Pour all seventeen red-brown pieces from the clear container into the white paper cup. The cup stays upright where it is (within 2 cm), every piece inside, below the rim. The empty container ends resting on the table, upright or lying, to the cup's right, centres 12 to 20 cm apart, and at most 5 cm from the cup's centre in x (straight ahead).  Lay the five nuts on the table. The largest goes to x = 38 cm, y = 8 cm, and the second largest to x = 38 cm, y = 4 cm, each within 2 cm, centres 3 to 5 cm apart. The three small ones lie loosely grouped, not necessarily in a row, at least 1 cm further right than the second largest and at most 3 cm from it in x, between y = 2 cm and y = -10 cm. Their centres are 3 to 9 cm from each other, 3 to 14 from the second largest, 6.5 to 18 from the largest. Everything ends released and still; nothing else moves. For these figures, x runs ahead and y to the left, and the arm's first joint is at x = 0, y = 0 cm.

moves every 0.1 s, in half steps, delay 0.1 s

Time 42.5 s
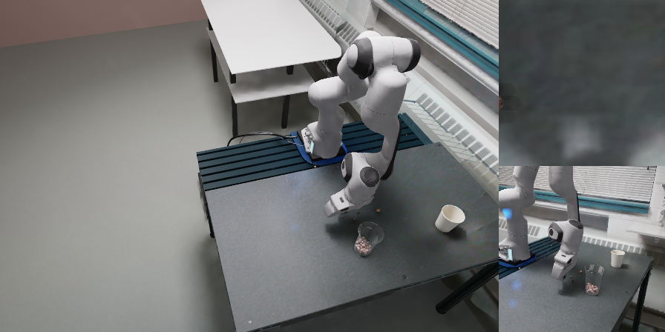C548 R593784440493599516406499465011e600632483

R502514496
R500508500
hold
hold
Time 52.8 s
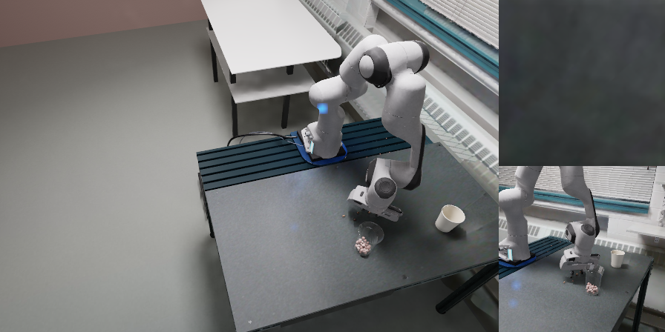C548 R623785443517594529413500550050e608635483

R486434508503492485521
R476428514502486476507
R466448513496480461500
R470466515491478452500
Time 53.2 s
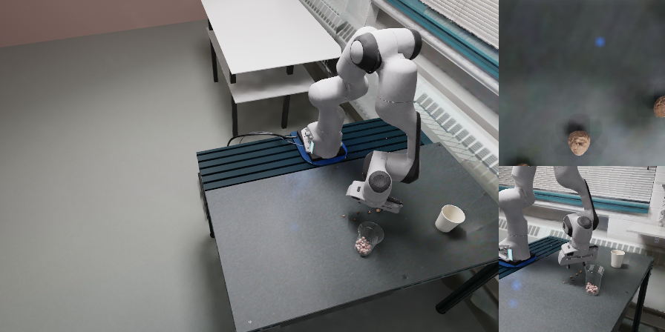C548 R620773444527591531410512543078e601628489

R474488515481480448500
R476492510473482451500
R481496504465486456500
R482498501460488459500
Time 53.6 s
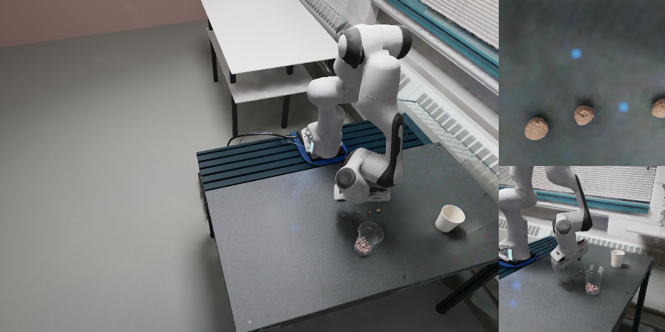C548 R614770445554581523416549524078e593626491

R484500496452492465500
R481504495450496469500
R481506491446498478500
R480506486443500482500
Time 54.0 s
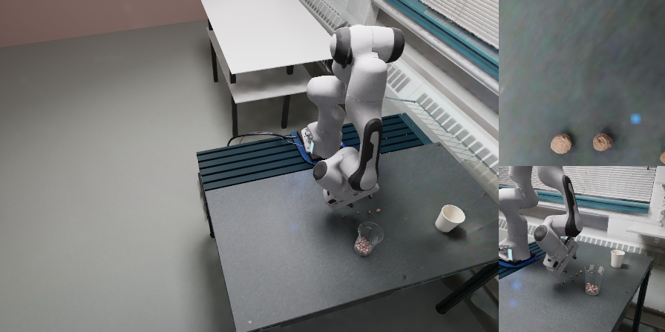C548 R610770444571570500430571497078e587627490

R479504484441502490500
R479502484441504495500
R474502483442506504500
R471502482442508508500
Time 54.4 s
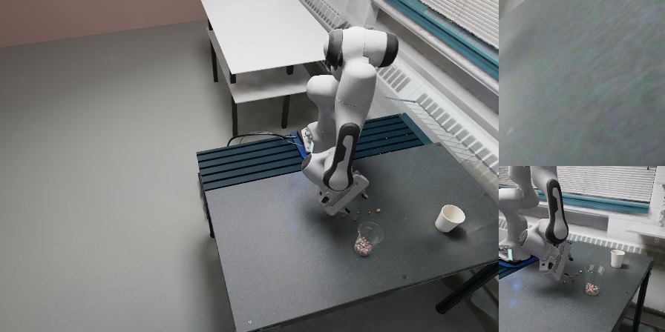C548 R605771440575561475434569470078e582628488

R467502482444510514500
R465500483446510518500
R463498484450512525500
R463496484450514529500
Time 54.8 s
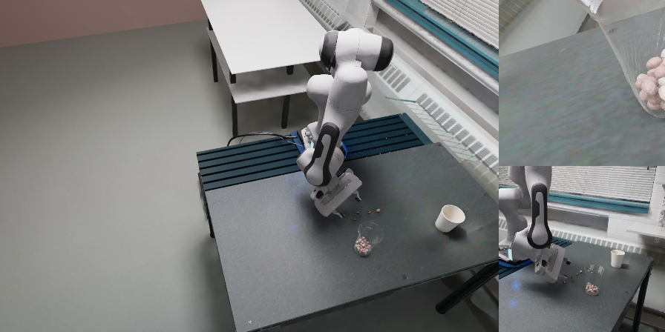C548 R598771436567551447426544450078e579629487

R465496488458514531500
R466494490464514530500
R474494492475510524500
R484494496484506516500
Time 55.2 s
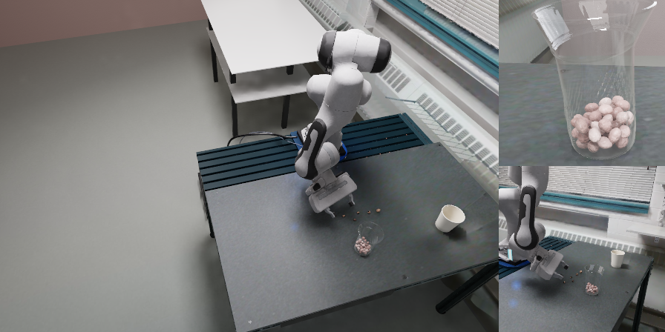C548 R590770433550545426415509449078e577630486

R496498500492502507500
R499498498
hold
hold
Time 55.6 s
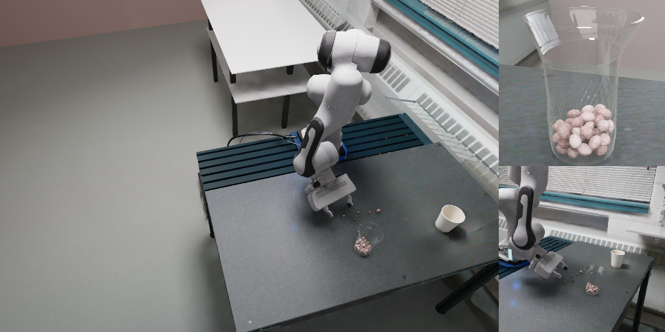C548 R588769432545542421413500451078e577630486

hold
hold
R507506480496498498500
R512512458493496495500
R524520430479486484500
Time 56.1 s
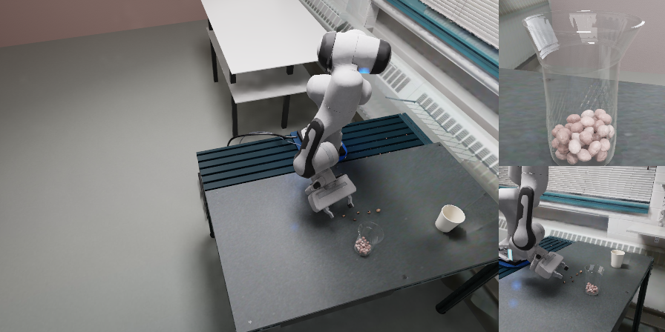C548 R589769430546540421413499450078e577632484

R533520418467478475500
R539518419467476475500
R542514422473480481500
R552500430485490490500
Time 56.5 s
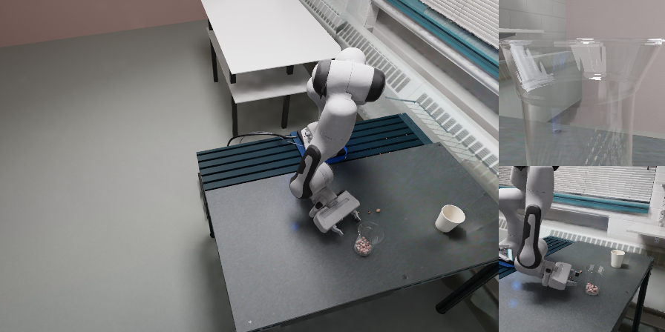C548 R596773414561515422421500438078e573646470

R546500440
R534500459
R527498463
R511500480
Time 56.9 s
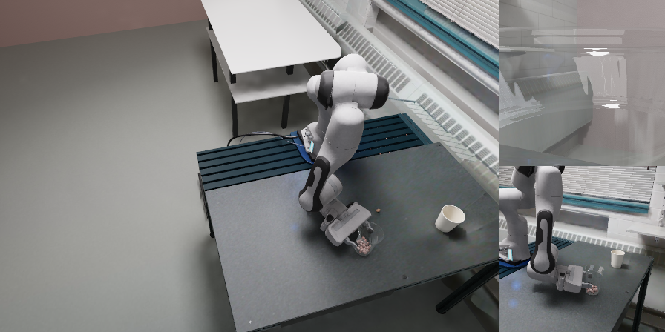C548 R605773403563510423423499436078e576650465

R503502494
hold
hold
hold
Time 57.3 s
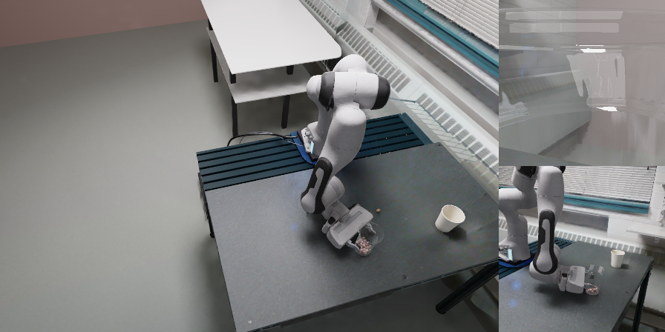C548 R606773401563510423423499437078e577651465

hold
R500498500500498500495
R500498500500498500495
R500498500500500500493
R500500500500500500493
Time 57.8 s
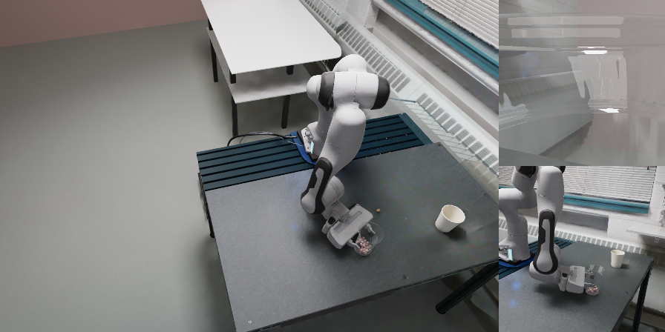C548 R606773401564510423423500436070e577651465

R500500500500500500495
R500500500500500500493
R500500500500500500495
R500500500500500500495
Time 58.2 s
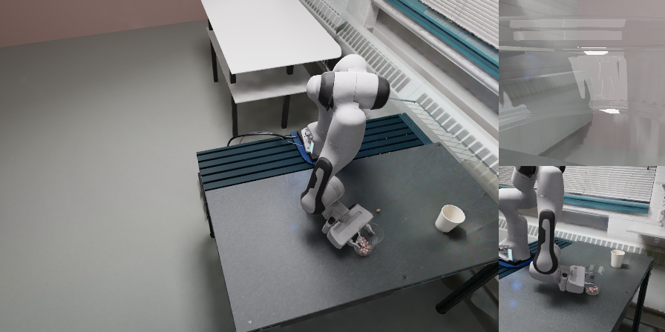C548 R606773401563510423423500436066e577650465

R500500500500500500506
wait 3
R506482503500498500500
R510462506
R539440523501486502500
R564436539503478501500
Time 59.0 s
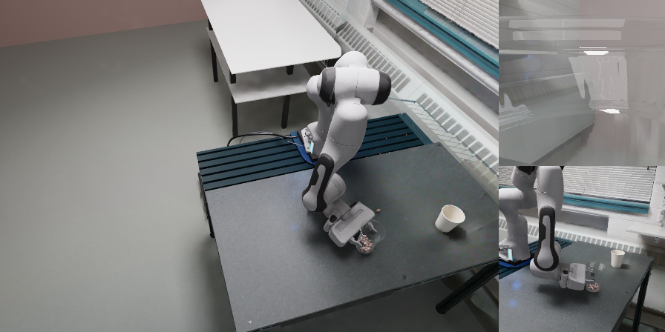C548 R608768402565510425425499434066e578647468

R592446555505470497500
R604456562506468494500
R608470566515464489500
R607474565521464485500
